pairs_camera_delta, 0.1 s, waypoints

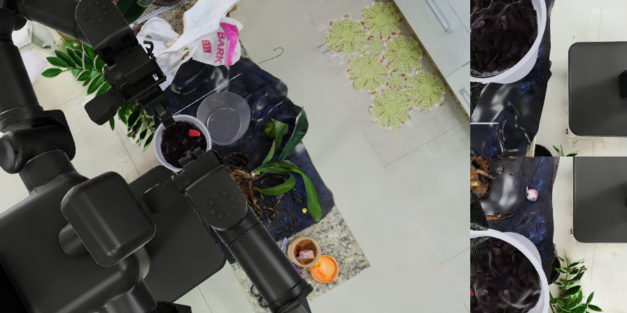R -94 23 1020, -12 -2 99, -55 -83 -9, 7. L -171 -92 1037, 12 32 94, -54 -77 34, 7. Camera 1198, 0 -15 -99

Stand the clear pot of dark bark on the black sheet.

R: position x=-1 y=+7 z=+20 rotation rx=-0.2 ry=+0.1 rz=+0.0 grip=-7 | L: position x=-4 y=+4 z=+21 rotation rx=+0.5 ry=-0.2 rz=+0.2 grip=-7
